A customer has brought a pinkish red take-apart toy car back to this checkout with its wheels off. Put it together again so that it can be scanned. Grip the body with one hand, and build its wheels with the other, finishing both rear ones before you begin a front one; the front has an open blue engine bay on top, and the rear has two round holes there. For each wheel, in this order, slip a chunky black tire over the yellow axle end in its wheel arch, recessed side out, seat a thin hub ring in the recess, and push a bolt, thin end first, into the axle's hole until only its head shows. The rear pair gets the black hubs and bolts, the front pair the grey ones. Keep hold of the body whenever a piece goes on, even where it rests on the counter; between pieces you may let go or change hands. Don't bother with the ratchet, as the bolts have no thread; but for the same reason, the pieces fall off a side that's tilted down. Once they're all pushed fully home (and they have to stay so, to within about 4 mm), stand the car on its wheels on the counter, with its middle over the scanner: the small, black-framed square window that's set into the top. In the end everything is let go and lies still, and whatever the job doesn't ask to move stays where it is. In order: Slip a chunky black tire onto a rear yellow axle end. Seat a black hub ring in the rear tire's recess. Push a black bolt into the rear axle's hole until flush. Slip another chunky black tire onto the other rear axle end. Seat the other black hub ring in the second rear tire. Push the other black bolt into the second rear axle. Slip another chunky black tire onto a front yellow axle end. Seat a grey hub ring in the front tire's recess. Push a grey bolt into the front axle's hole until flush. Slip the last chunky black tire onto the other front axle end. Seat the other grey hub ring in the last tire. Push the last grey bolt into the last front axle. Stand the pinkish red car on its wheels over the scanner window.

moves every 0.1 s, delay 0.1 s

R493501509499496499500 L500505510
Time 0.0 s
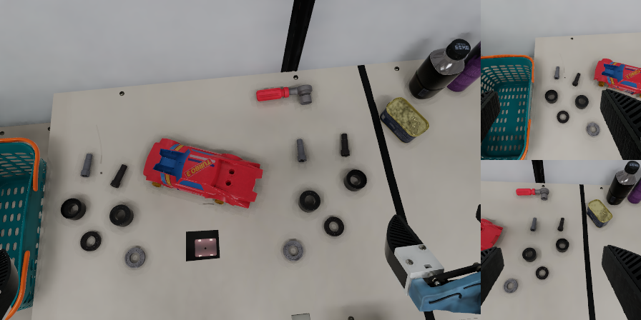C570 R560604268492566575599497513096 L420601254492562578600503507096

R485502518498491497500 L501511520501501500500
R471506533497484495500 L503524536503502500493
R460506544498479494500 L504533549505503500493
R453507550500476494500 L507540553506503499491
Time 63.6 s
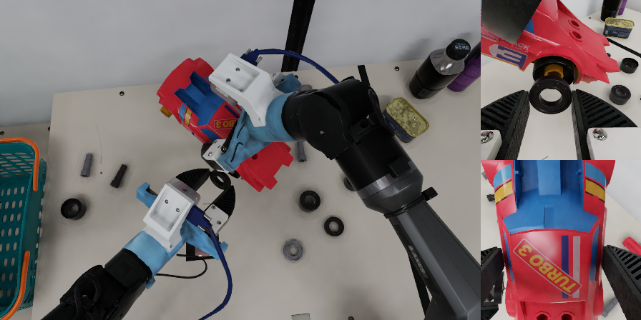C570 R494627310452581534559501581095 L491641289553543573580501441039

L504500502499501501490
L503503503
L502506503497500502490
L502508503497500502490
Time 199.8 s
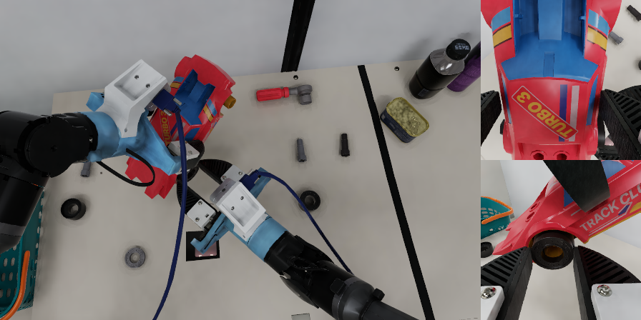C570 R478642292427524564566501575039 L473628308538581544576500435094

R513499493495500494490
R516497493490501488490 L497499502
R517497494486501484490 L494499504
R514494495486501485490 L490501506502499503490
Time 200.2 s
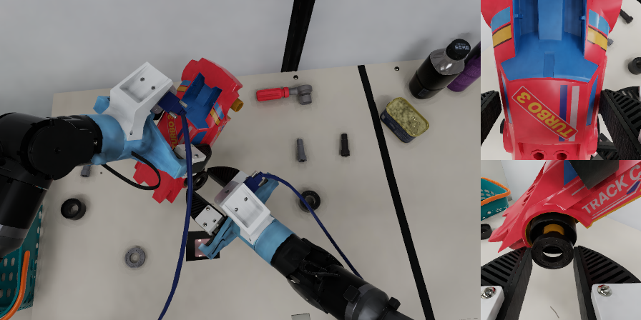C570 R482645289432542560566500575039 L476627306541581542575496435094

R512491497489501487490 L488502508502499503490
R501487499495499493490 L489502508502499503490
R491484502 L490502507502500503490
R490482503502499502490 L492502506502500503490
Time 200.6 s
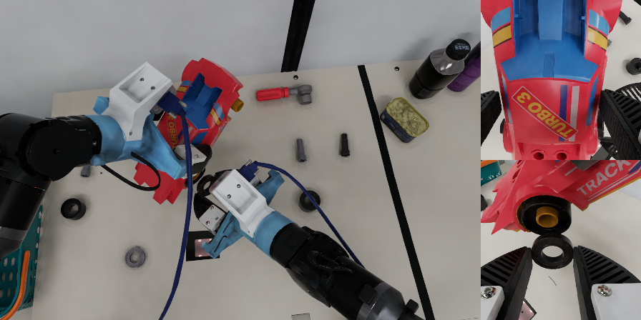C570 R484646288439558554566501575039 L475627307540581543576496435094

R493485503503499503490 L495501505
R496488501503499502490 L499501504
R496488500503499502490 L500500503
R496488500503499502490 L501500502
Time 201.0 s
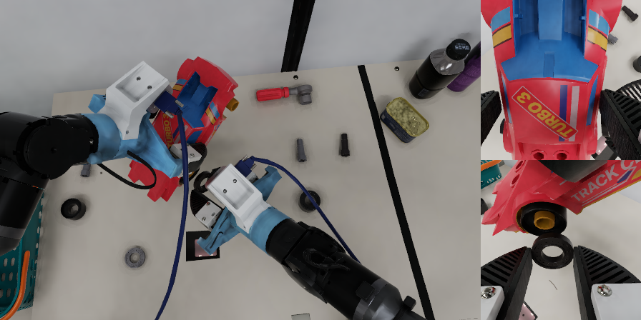C570 R483645289439558554567501574039 L474628307539581543576499435094

R496488501503499502490
R497489501503499502490
R498491501502500502490
R499493500
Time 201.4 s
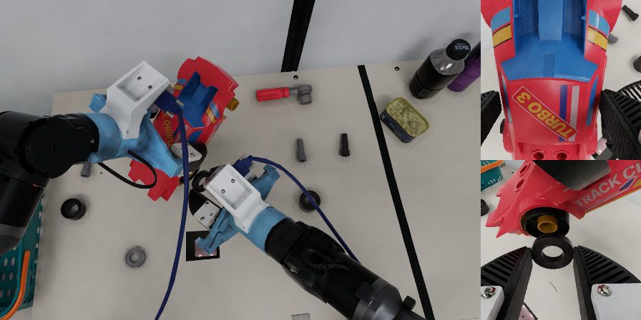C570 R483644289438557554566501575039 L474628308539581543576499435094

R499494500
R499495500
R499496501
R500498501
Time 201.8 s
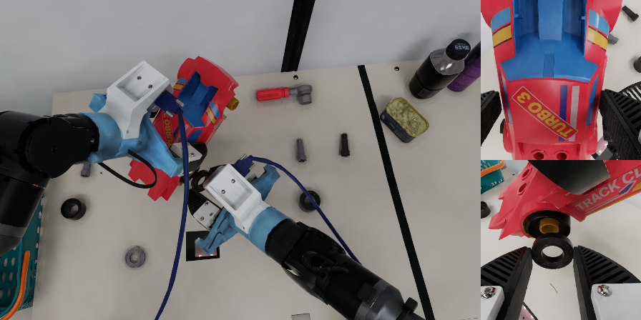C570 R483643289438556555566501575039 L474628308539581544576499435094

hold
hold
hold
hold
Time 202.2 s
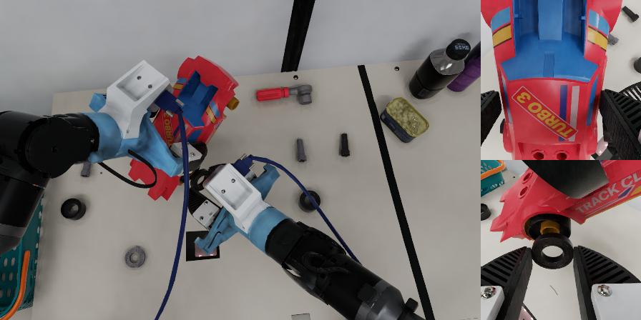C570 R482642289437555555566500575039 L474628308539581544576499435094

hold
R499501500500499499490
R497500500
R496500501499499498490
R495501501498499497490
R495504501497499497490
R496508500497499497490
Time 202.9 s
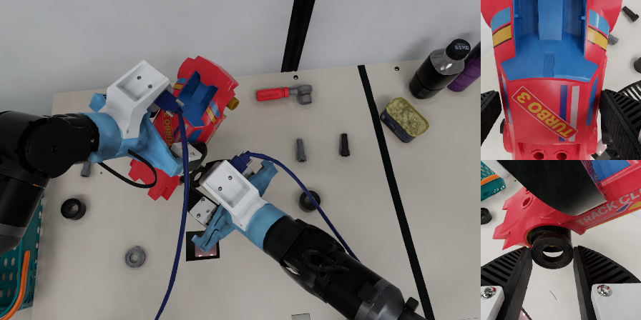C570 R481639290437554555565499576039 L474628308539581544576499435094

R497509500497500497490
R497508500497500497490
R497507501497500498490
R498507501498500498490
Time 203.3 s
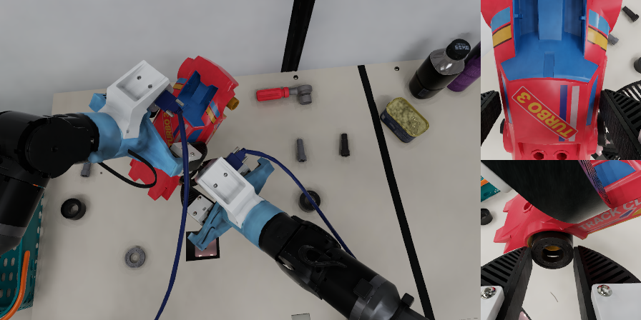C570 R480639291437555555565500576039 L474628308539581544576499435094

R498506501498500498490
R498504500498500498490
R498503501497500498490
R498502500498500498490
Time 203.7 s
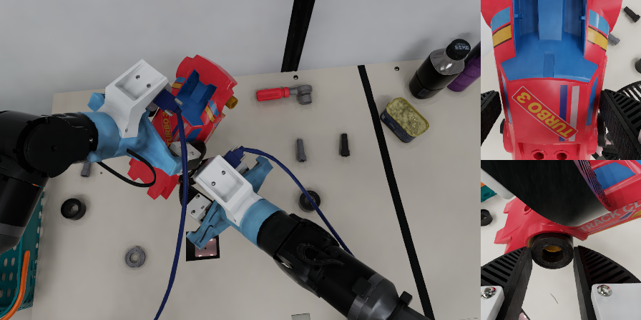C570 R479639291437555555565499576039 L473628308539581544576499435094

R498502500500500499490
R498502501501500502490
R498502501503500504490
R497502501505500506490
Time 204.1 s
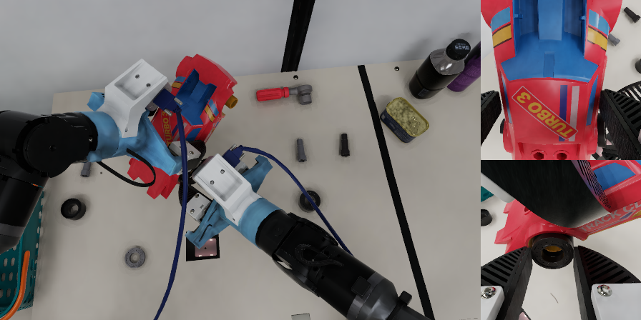C570 R479639291437555555565499576039 L473628308539581544576500435094

R498503502506500507490
R499504503506500507490 L501501499
R500506502505501505490 L502501498
R500508502503501504490 L502501498
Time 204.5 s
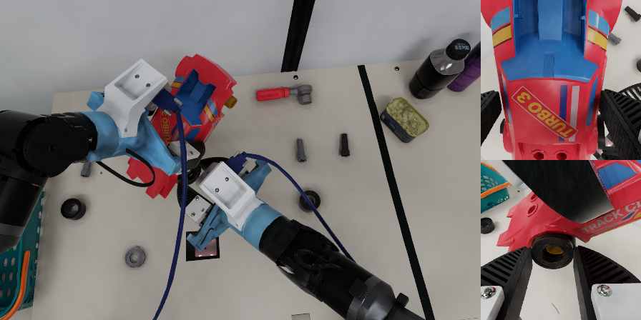C570 R478639291432546558565499576039 L473628308538581545576500435094

R500510502503501503490 L502501499
R499513501502501504490 L501501499
R498513501503501504490 L501501499
R499511501504501505490
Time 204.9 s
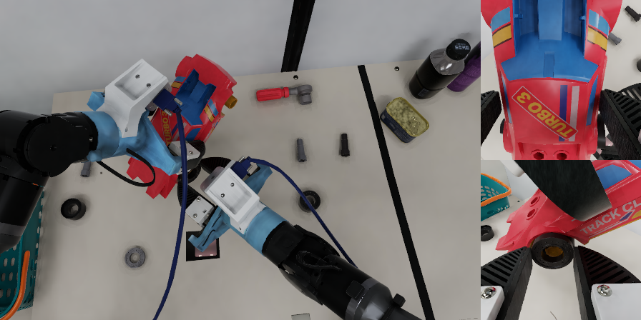C570 R478639292430539560565499576039 L473628309538581544576500435094

R499509501504501505490 L501499498
R499508501504500505490 L502499498
R499507501504500505490 L502499498
R499507501503500505490 L502499498
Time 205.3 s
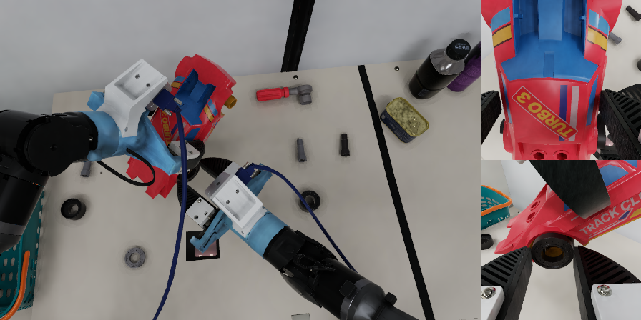C570 R478640292428530563566500575039 L473628309538581544576500435094

R499507501502500502490 L502499498
R499507501 L501499498
R499507500 L501499498
R499507501 L501500498
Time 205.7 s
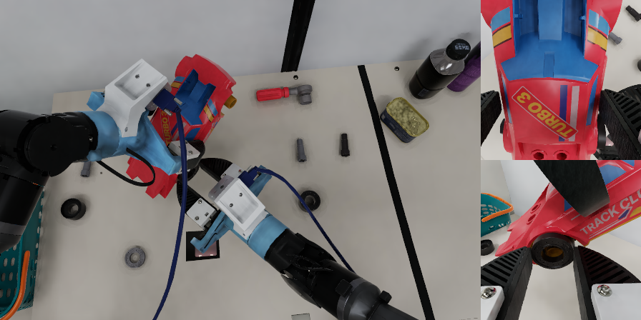C570 R477640292427527563566500575039 L473628309538581545576500435094

R500507501
R500506501 L501500499
R500506500 L502500498
R500506500 L502500498
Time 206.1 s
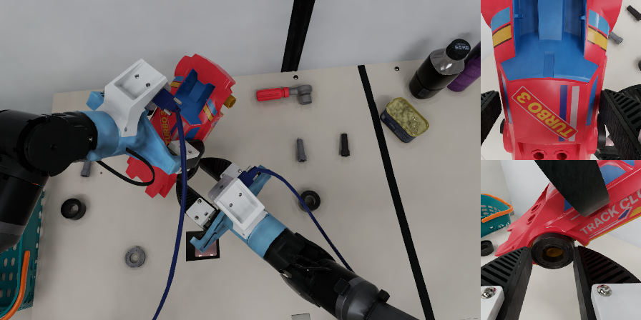C570 R477640292427526563566500575039 L473628309538581545576501435094

R501505500 L502500498
R501505500 L502499498
R501504499 L502499498
R500504499 L502499499
R500503499 L502499499
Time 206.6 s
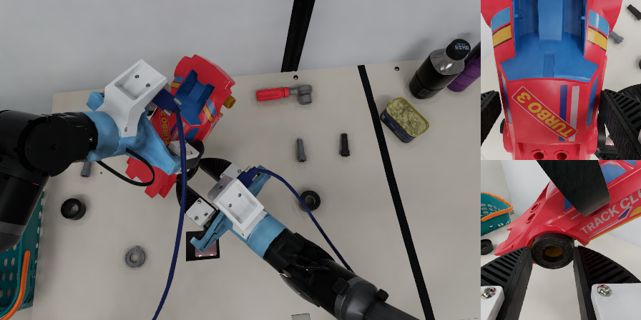C570 R477640292427527563566500576039 L472628309538581545576500435094

R501502500 L502499499
R501502500 L502499499
L502499499
R503501497 L502499499
R506501495
R510502493497501497490
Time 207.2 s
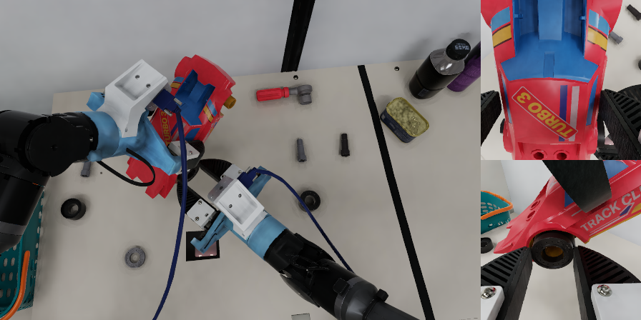C570 R478642292428528563566500576039 L473628308538581544576500435094

R513499493495501495490
R515497494490501489490 L496500502
R517498494485501485490 L494500504
R515495496485502485490 L491500506502499502490
